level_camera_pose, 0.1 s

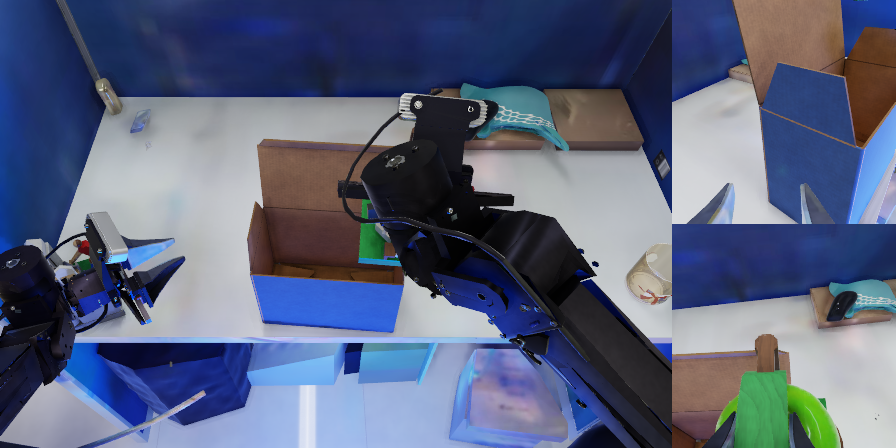R 91 442 386, 5 42 91, 100 4 -7, 22. L -233 645 398, 81 9 57, 58 -1 -82, 32. Camera 854, 0 82 57, 100 0 0
R523611347505542591600504493022 L442661349581509557558499418032

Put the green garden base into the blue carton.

R519607347509537592599506488000 L442661350581509558558499418032
